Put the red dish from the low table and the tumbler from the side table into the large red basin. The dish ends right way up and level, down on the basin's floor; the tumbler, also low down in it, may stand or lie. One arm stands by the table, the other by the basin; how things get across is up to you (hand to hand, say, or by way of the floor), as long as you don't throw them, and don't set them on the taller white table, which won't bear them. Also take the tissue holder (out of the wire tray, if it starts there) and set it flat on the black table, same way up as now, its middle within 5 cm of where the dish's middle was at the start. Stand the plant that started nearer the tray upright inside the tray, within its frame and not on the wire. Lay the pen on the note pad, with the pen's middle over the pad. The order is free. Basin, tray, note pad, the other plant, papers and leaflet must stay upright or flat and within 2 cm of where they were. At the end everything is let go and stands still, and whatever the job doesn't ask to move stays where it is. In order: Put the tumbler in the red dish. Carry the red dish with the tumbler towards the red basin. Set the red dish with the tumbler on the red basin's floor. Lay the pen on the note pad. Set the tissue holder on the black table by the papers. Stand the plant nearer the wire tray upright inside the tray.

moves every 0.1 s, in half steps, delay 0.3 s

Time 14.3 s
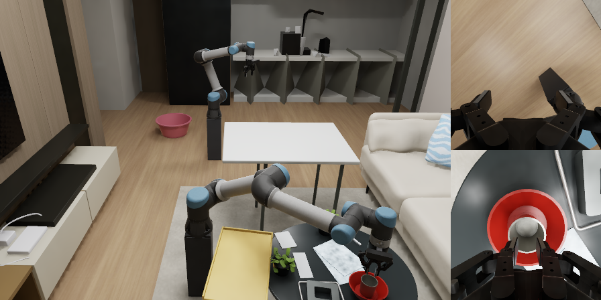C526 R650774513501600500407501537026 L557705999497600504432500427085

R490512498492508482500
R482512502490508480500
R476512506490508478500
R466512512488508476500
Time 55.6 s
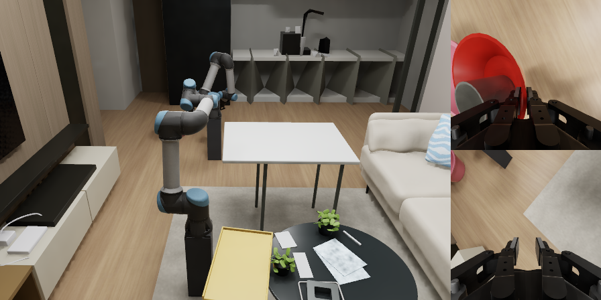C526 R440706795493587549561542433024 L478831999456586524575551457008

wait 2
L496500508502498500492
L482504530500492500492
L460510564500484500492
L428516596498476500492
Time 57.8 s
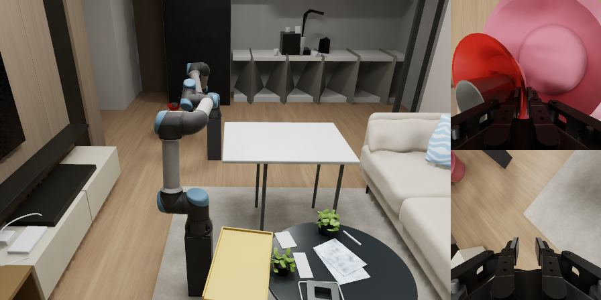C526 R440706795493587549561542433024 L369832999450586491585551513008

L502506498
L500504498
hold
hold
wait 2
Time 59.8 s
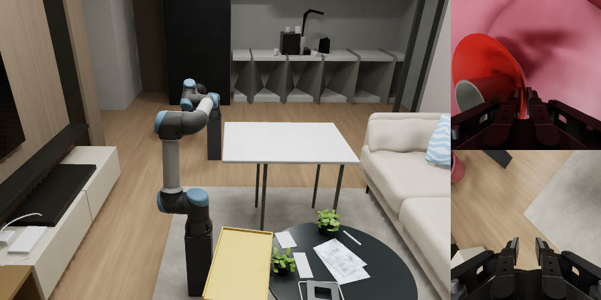C526 R440706795493587549561542433024 L354898999451586484583552523008

L498498502
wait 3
L498510500
L498522500
L498532500
L498534500
L500522498
L500518496
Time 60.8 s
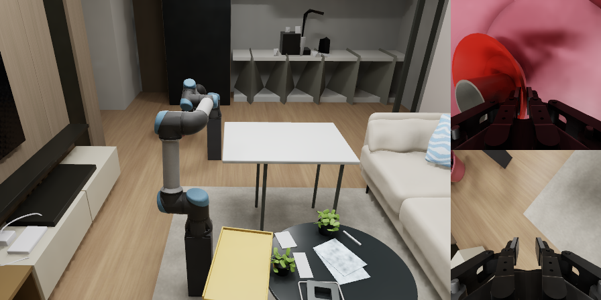C526 R440706795493587549561542433024 L354901999451586484582552524008

L502516496
L500518500
L502514500
L502510498
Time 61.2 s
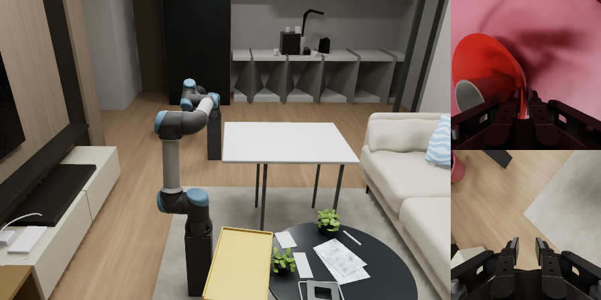C526 R440706795493587549561542433024 L354905999451586484582552524008

L502506498
L502506498498502500518
L502506498498502500518
L502506496498502500518
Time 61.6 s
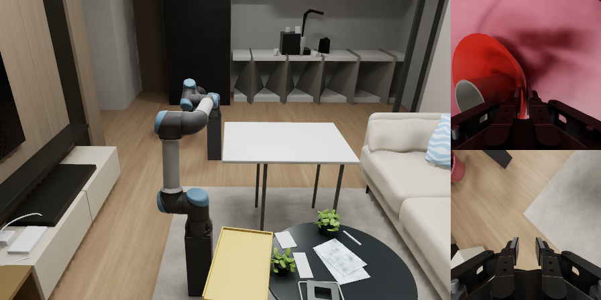C526 R440706795493587549561542433024 L354906999451586484582552524008

L502504498500500500507
L508492502
L514482504
L516472506
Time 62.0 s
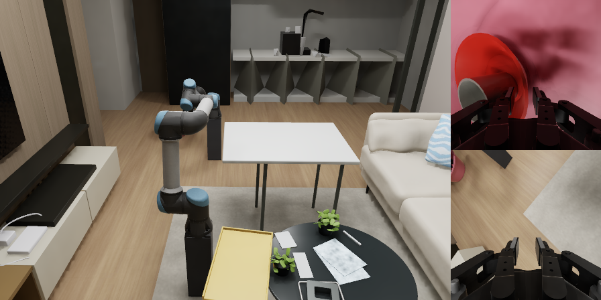C526 R440706795493587549561542433024 L354906999451586484582552523026

L510476506
L510474508
L512470508
L516462512
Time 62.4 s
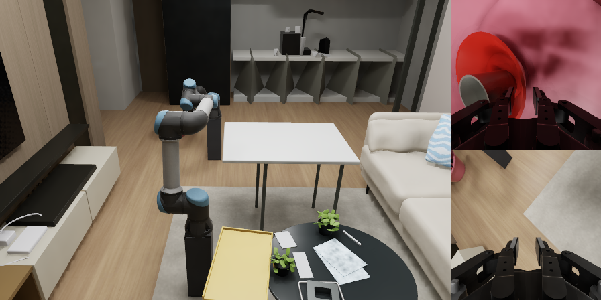C526 R440706795493587549561542433024 L356903999451586484582552523026

L512470510
L506482508
L500490506
L500490506
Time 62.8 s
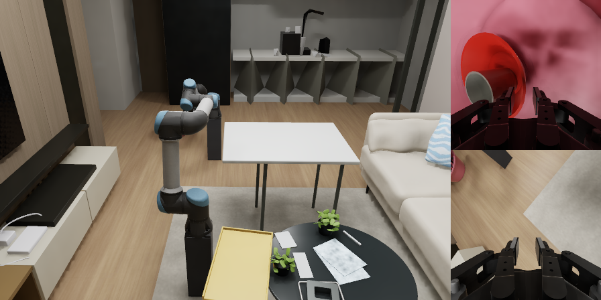C526 R440706795493587549561542433024 L358899999451586484582552523026

L500490506
L500490506
L498494506
L500496504
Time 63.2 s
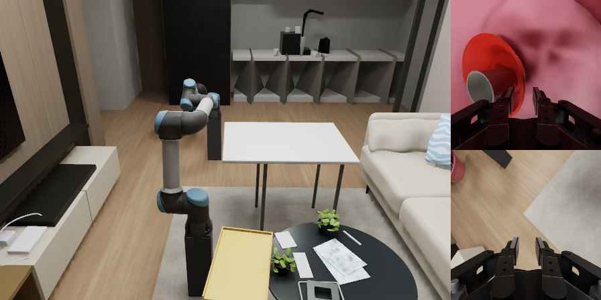C526 R440706795493587549561542433024 L359899999451586484582552523026

hold
hold
hold
L498472504
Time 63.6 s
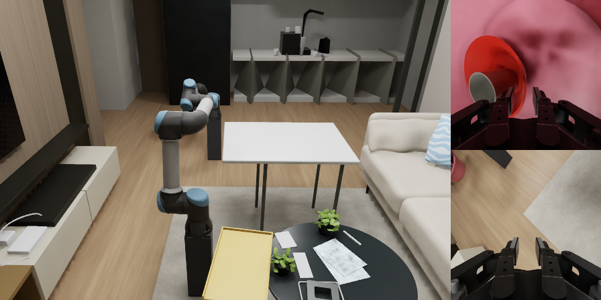C526 R440706795493587549561542433024 L358898999451586484582552523026

L496404516
L496316522
L498254518
L504238500
L508270484
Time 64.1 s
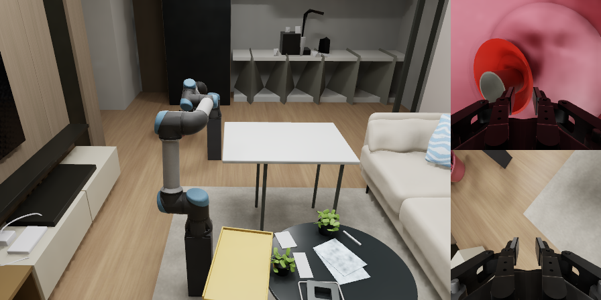C526 R440706795493587549561542433024 L358877999451586484582552523026

L510344480
L506430488
L502486496
hold
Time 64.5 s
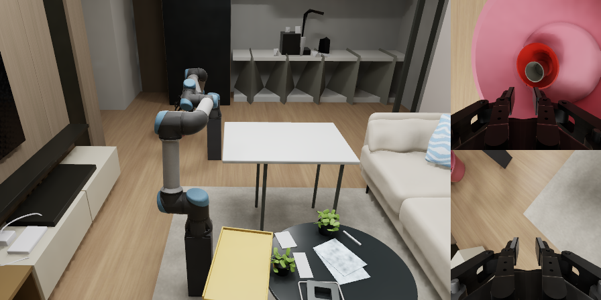C526 R440706795493587549561542433024 L359840999451586484582552523026

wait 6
R510500502
R542502502498506498500
R590506504496514498500
R640508499492524500500
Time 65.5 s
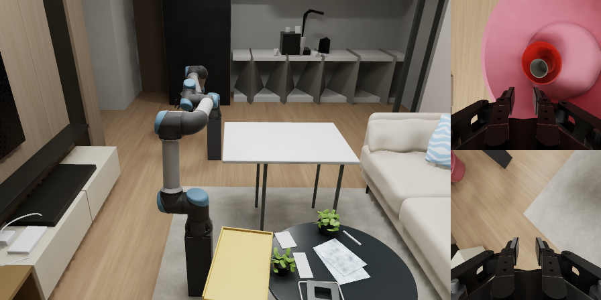C526 R440706795493587549561542433024 L359839999451586484582552523026

R684510493490532500500
R722512479488538500500
R754514459488544502500
R780516433486548504500
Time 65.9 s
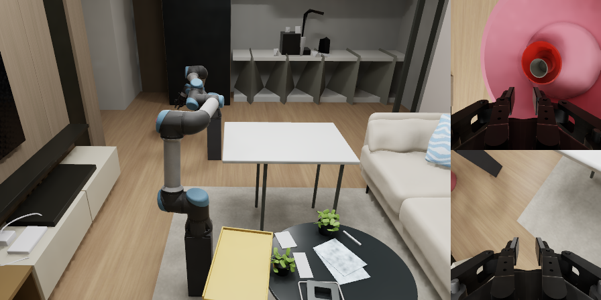C526 R462707794500589545552539424024 L359839999451586484582552523026

R794516405484552504500
R690508431490534502500
R690508409490536504500
R717512371488544506500
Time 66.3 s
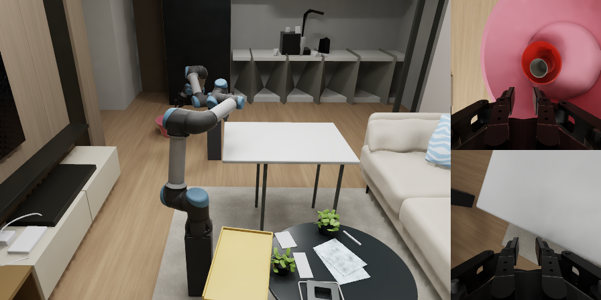C526 R517710781511593534523531408024 L359839999451586484582552523026

R690510385490538506500
R677510367490540506500
R691510329490546508500
R667508347490540506500
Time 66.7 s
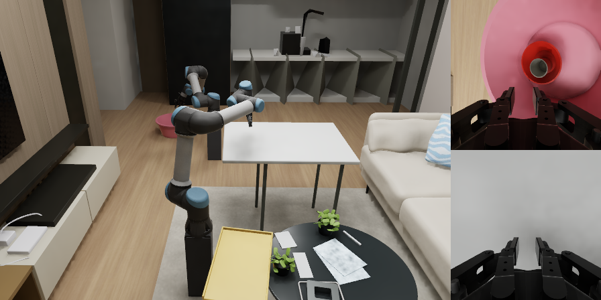C526 R550712762515596525499525403024 L359839999451586484582552523026

R647508335492538508500
R649510299490544510500
R629508323492538510500
R605508322492538510500
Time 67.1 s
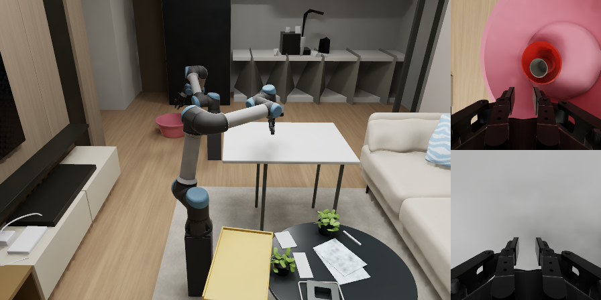C526 R580713732516598515473519406024 L359839999451586484582552523026

R599506294494542512500
R615508220492556514500
R583506236494550514500
R557506256494546514500
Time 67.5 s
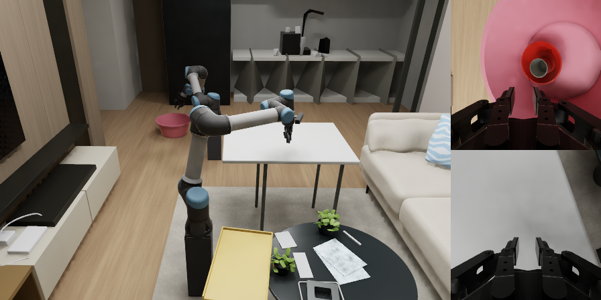C526 R602714693511599506446511416024 L359839999451586484582552523026

R535504282496540512500
R517504312498534512500
R505504348498528508500
R502502388500522506500
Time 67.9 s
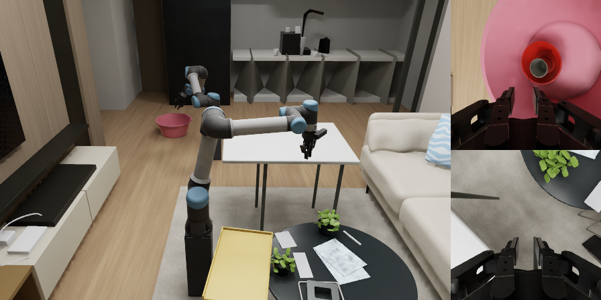C526 R612715653505600501426504433024 L359839999451586484582552523026

R500500432500514504500
R500498472
R500500494
hold
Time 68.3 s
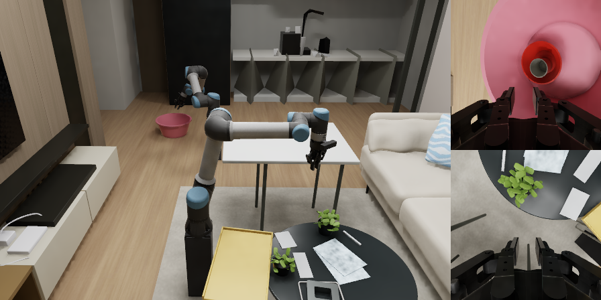C526 R613716630500600500417500444024 L359839999451586484582552523026

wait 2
R516512492
R558548476500502500500
R614600452500504500500
R658654429500508500500
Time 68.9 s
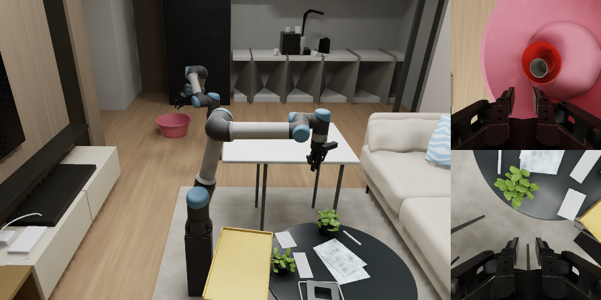C526 R613716630500600500416500445024 L359839999451586484582552523026

R674698411500510500500
R672730403500510500500
R650744403500508500500
R620734411500508500500
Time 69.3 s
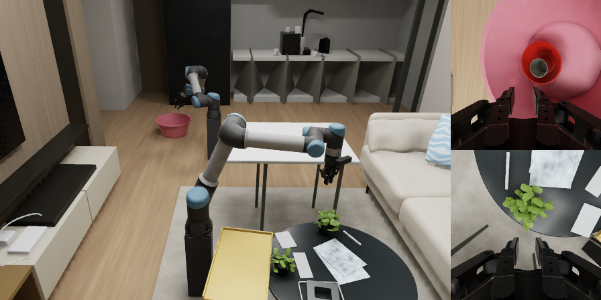C526 R642746616500600500414500449024 L359839999451586484582552523026

R584696428500508500500
R550630454
R522560480
R506514494
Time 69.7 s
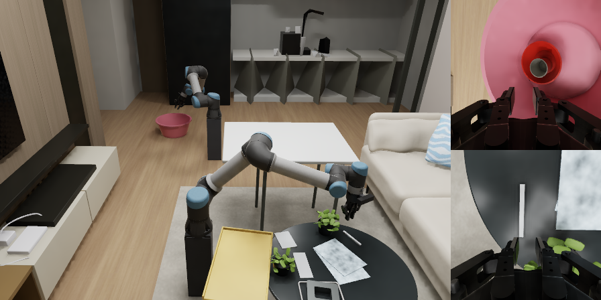C526 R662785601500600500411500454024 L359839999451586484582552523026

hold
hold
hold
R502512500
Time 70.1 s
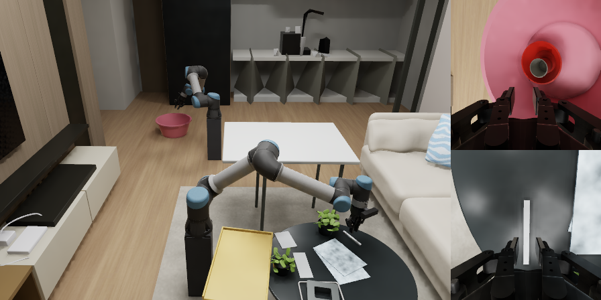C526 R664790600500600500411500454024 L359839999451586484582552523026

R502524500
R500532502
R500526502
R498526502
R500526502
R498526502
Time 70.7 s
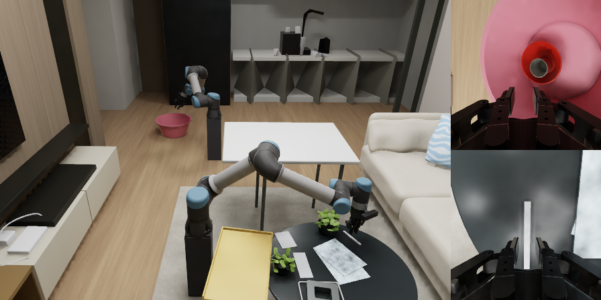C526 R664794600500600500411500454024 L359839999451586484582552523026

R500524502
R498522502
R498520502
R498514502
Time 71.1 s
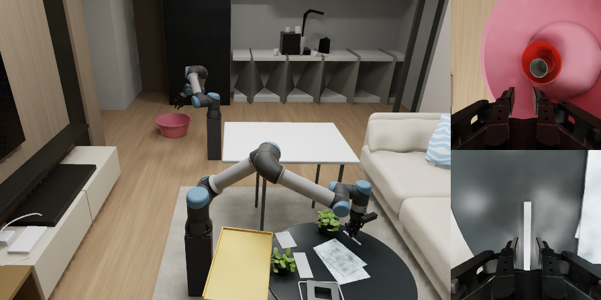C526 R664797600500600500411500454024 L359839999451586484582552523026

R500512502
R500512502
R500510502
R500508502
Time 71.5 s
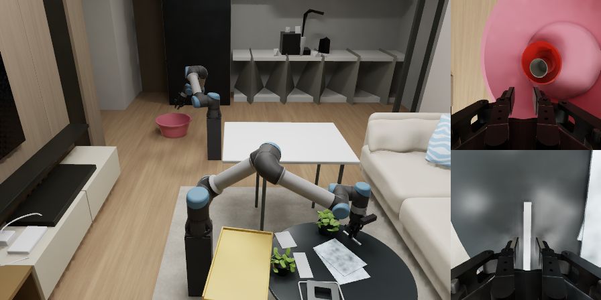C526 R664800600500600500411500454024 L359839999451586484582552523026

R498506502
R498506502
R498504502
hold
hold
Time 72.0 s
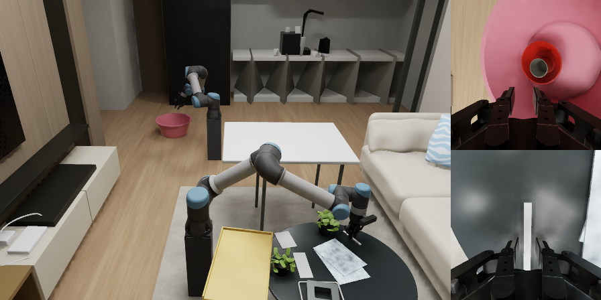C526 R664801600500600500411500454024 L359839999451586484582552523026

hold
R500500502500500500476
R500500502500500500476
R500500502500500500478
R500500500500500500491
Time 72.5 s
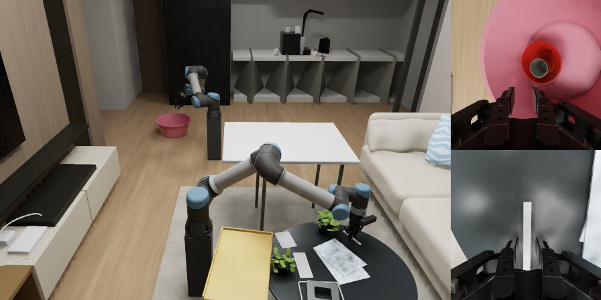C526 R664801600500600500411500454022 L359839999451586484582552523026

R500500500500500500491
R500500500500500500491
R500488500
R500476500
R500464500
R502468500
R502476500
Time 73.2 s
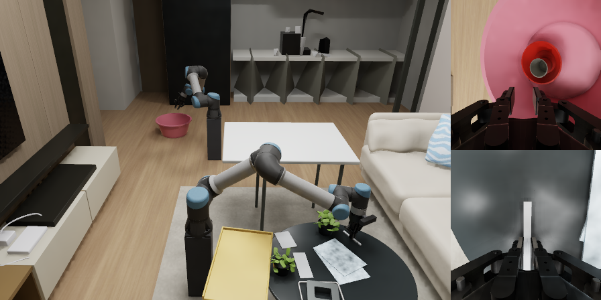C526 R664800600499600501411500454010 L359839999451586484582552523026

R502484500
R504484498
R504484498
R504486498
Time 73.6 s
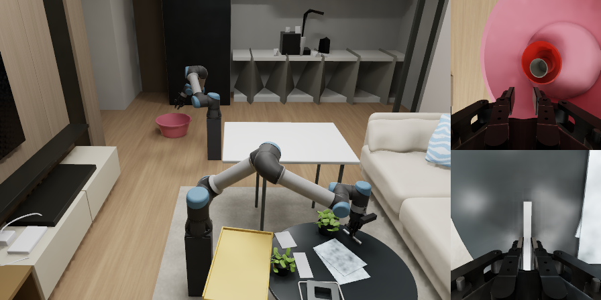C526 R664798600499600501411500454010 L359839999451586484582552523026

R500492500
R500494500
R500496500
hold
hold
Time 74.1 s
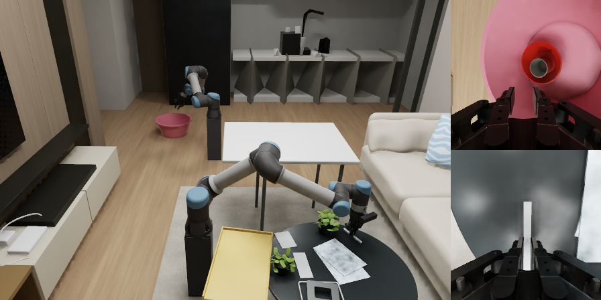C526 R664796600500600500411500454010 L359839999451586484582552523026

hold
R480492476500502500491
R434478426500508500491
R388466386500512500491
R392468398500512500491
R440484448
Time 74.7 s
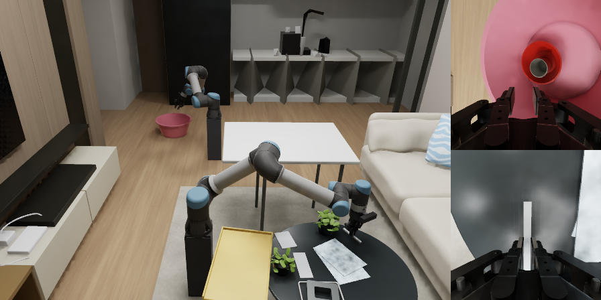C526 R657794592500600500410500457010 L359839999451586484582552523026

R484496486
hold
hold
hold
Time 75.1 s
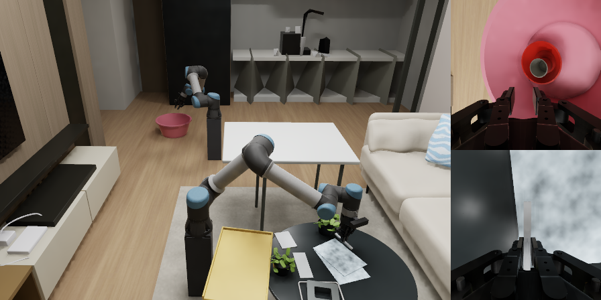C526 R646791583500600500408500460010 L359839999451586484582552523026

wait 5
R492502498
R476498500
R450492500500504500491
R424484504500506498491
R400482506500510498491
R382482512500510500491
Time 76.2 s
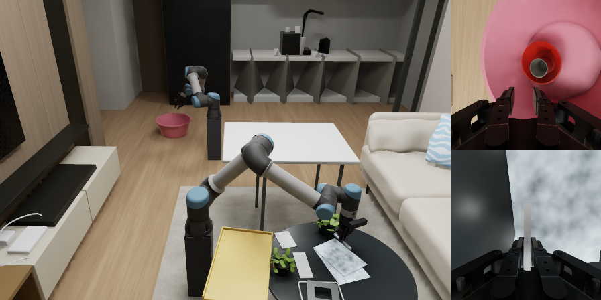C526 R640791583499600501408500461010 L359839999451586484582552523026

R366484519498512500491
R354490527498512500491
R348494531500512498491
R350500535500512498491
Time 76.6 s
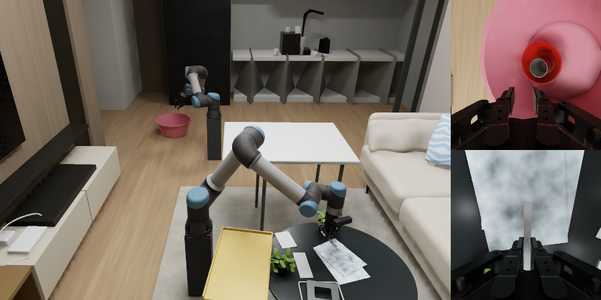C526 R618788586499600500406499467010 L359839999451586484582552523026

R356506537500512498491
R370510539500510500491
R390512534500508500491
R416510528500506500491
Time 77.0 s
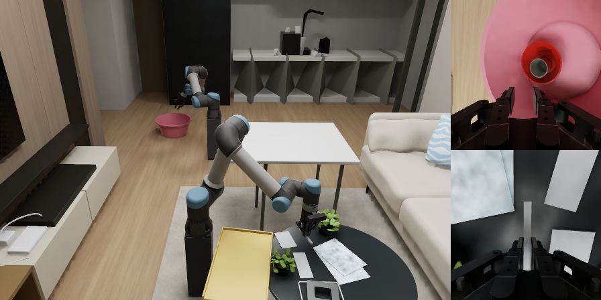C526 R590789592500600500403500474010 L359839999451586484582552523026

R448506516
R476502506
R494500502
hold
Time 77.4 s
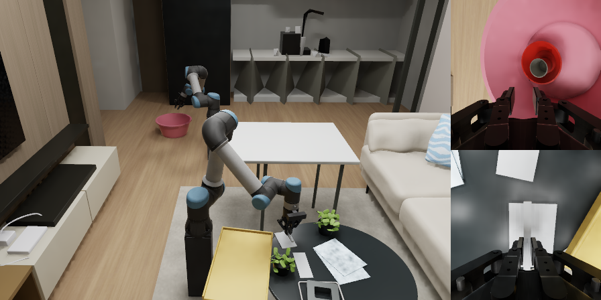C526 R577791597499600500403499477010 L359839999451586484582552523026

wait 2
R502510500
R504518500
R504522500
R502522502
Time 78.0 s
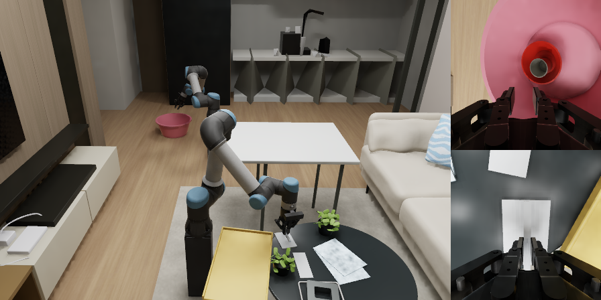C526 R576791597500600500403500477010 L359839999451586484582552523026

R500524502
R498524502
R498522502
R498518502
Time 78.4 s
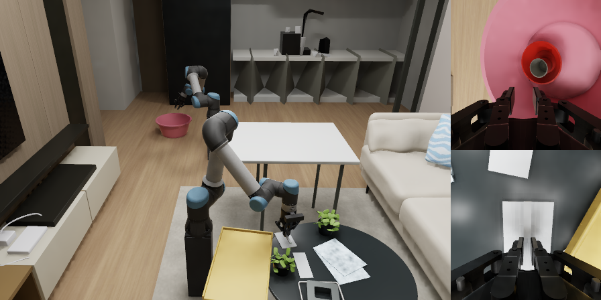C526 R577794597500600500403500478010 L359839999451586484582552523026

R498516502
R498514502
R498512502
R498508502
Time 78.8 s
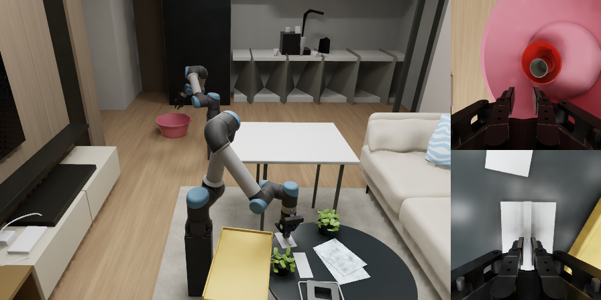C526 R577797597500600500403500478010 L359839999451586484582552523026

R498506502500500500514
R498506502500500500514
R498506502500500500514
R500504502
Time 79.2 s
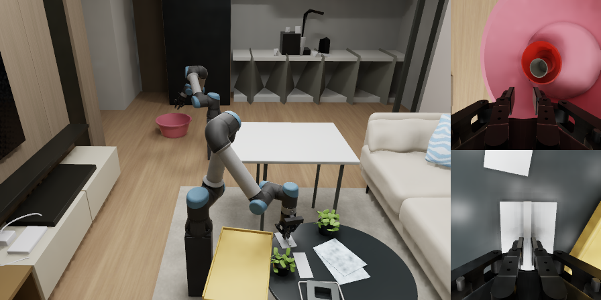C526 R577798597500600500403500478010 L359839999451586484582552523026

R500490500
R500478500
R500470500500500500533
R502472500500500500533
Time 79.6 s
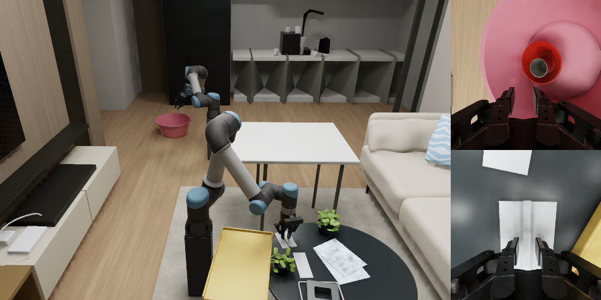C526 R576798597500600500403500478023 L359839999451586484582552523026

R502482498500500500531
R502490498500500498518
R502496498500500498505
R502494500
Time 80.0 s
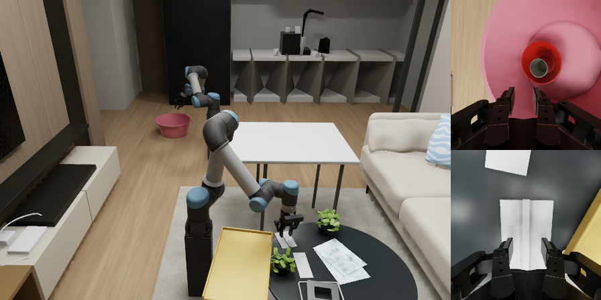C526 R576794597499600500403499478054 L359839999451586484582552523026

R502494498
R502496498
hold
hold
